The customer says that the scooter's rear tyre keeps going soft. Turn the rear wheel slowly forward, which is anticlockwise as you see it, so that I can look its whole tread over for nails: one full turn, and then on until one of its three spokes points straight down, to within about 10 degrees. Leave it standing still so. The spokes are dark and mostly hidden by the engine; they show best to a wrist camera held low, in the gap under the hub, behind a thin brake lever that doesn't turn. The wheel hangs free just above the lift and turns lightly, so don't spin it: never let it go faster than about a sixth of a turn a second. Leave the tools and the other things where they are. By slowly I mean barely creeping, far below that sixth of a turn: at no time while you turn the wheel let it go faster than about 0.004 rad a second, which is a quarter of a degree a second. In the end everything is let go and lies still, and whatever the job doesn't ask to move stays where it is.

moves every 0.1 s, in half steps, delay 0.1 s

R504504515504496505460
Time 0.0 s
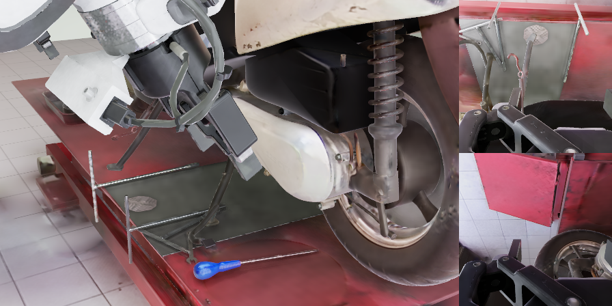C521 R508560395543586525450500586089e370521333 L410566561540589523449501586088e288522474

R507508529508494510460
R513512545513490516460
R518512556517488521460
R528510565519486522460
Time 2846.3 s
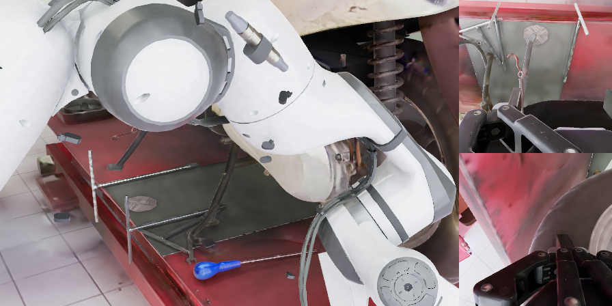C521 R575639468519549585479417552000e485525384 L410566561540589523449501586088e288522474

R521484497
R521484497
R522484496
R522484496
R522484496
R522484496
R522486496
R522486496
R522484496
R522484496
R522484496
R522484496
R522484496
R522486496
R522486496
R522484496
R522484496
R522484496
R522484496
R522484496
R522484496
R522484496
R522484496
R522484496
R522484496
R522484496
R522484496
R522484496
R522484496
R522484496
R522484496
R522484496
R522484496
R522484496
R522484496
R522484496
R522484496
R522484496
R522484496
R522484496
R522484496
R522484496
R522484496
R522484496
R522484496
R522484496
R522484496
R522484496
R522484496
R522484496
R522484496
R522484496
R522484496
R522484496
R522484496
R522484496
R522484496
R522484496
R522484496
R522484496
R522484496
R522484496
R522484496
R522484496
R522484496
R522484496
R523484494
R522484496
R522484496
R522484496
R522484496
R522484496
R522484496
R522484496
R522484496
R522484496
R522484496
R522484496
R522484496
R523484494
R523484494
R523484494
R522484496
R522484496
R522484496
R522484496
R522484496
R522484496
R522484496
R522484496
R522484496
R522484496
R522484496
R522484496
R522484496
R522484496
R522484496
R522484496
R522484496
R522484496
R522484496
R522484496
R522484496
R522484496
R522484496
R522484496
R522484496
R522484496
R522484496
R522484496
R522484496
R522484496
R523484494
R523484494
R523484494
R522484496
R522484496
R522484496
R522484496
R522484496
R522484496
R522484496
R522484496
R522484496
R522484496
R522484496
R522484496
R523484494
R523484494
R523484494
R522484496
R522484496
R522484496
R522484496
R522484496
R522484496
R522484496
R522484496
R522484496
R523484494
R523484494
R523484494
R523484494
R522484496
R522484496
R522484496
R522484496
R522484496
R522484496
R522484496
R522484496
R522484496
R522484496
R522484496
R522484496
R522484496
R522484496
R522484496
R522484496
R522484496
R523484494
R523484494
R523484494
R523484494
R523484494
R522484496
R522484496
R522484496
R523484494
R523484494
R522484496
R522484496
R523484494
R523484494
R523484494
R523484494
R523484494
R523484494
R523484494
R523484494
R523484494
R523484494
R523484494
R523484494
R523484494
R523484494
R523484494
R523484494
R523484494
R523484494
R523484494
R523484494
R523484494
R523484494
R523484494
R523484494
R523484494
R523484494
R523484494
R523484494
R523484494
R523484494
R523484494
R523484494
R523484494
R523484494
R523484494
R523484494
R523484494
R523484494
R523484494
R523484494
R523484494
R523484494
R523484494
R523484494
R523484494
R523484494
R523484494
R523484494
R523484494
R523484494
R523484494
R523484494
R523484494
R523484494
R523484494
R523484494
R523484494
R523484494
R523484494
R523482494
R523482494
R523484494
R523484494
R523484494
R523484494
R523484494
R523484494
R523484494
R523484494
R523484494
R523484494
R523484494
R523484494
R523482494
R523482494
R523482494
R523484494
R523484494
R523484494
R523484494
R523484494
R523484494
R523484494
R523484494
R523484494
R523484494
R523482494
R523482494501504496500
R523482494
R523484494501506498500
R523484494
R523484494501504496500
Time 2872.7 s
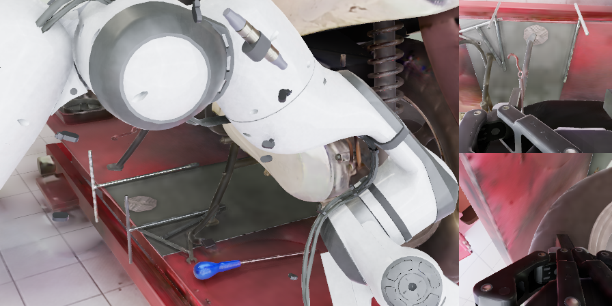C521 R576639467519549585479417552000e485525384 L410566561540589523449501586088e288522474

R523484494
R523484494501506498500
R522484496502504497500
R522484496501504496500
R522484496502504494500
